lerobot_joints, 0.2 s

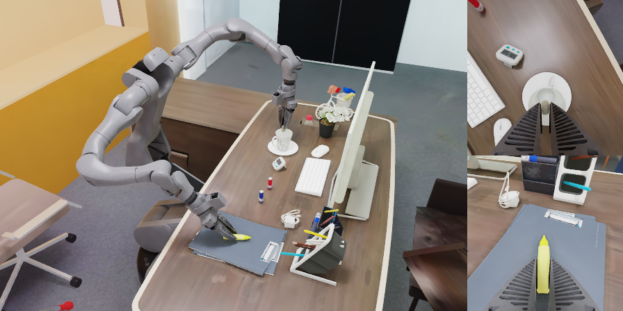R joints -100 -60 24 -124 67 -57 -4, 488 -349 42, 62 19 -76, 29 -96 -1, 22. L joints -62 52 154 -84 -23 -19 -66, 501 375 156, -3 -3 -100, -86 51 1, 15. Camera 901 -1460 1240, -29 77 -56, 94 35 0
{"right_j1.pos": -99.5, "right_j2.pos": -60.3, "right_j3.pos": 24.4, "right_j4.pos": -123.8, "right_j5.pos": 67.4, "right_j6.pos": -57.2, "right_j7.pos": -3.8, "right_grip.pos": 19, "left_j1.pos": -61.6, "left_j2.pos": 52.4, "left_j3.pos": 154.0, "left_j4.pos": -84.1, "left_j5.pos": -23.4, "left_j6.pos": -18.8, "left_j7.pos": -66.4, "left_grip.pos": 12}

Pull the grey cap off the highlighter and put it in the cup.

{"right_j1.pos": -99.7, "right_j2.pos": -60.3, "right_j3.pos": 24.3, "right_j4.pos": -123.6, "right_j5.pos": 67.0, "right_j6.pos": -56.7, "right_j7.pos": -3.5, "right_grip.pos": 38, "left_j1.pos": -64.3, "left_j2.pos": 52.8, "left_j3.pos": 156.7, "left_j4.pos": -86.5, "left_j5.pos": -20.2, "left_j6.pos": -19.1, "left_j7.pos": -64.0, "left_grip.pos": 0}
